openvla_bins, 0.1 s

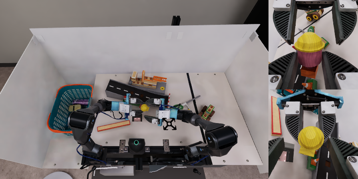R 79 125 952, -88 -8 46, 9 -100 -1, 76. L 46 113 974, 95 8 29, -9 100 2, 40. Camera 1006, -2 -56 -83

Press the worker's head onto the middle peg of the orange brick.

126 128 129 128 128 128 208 128 128 128 128 128 128 0
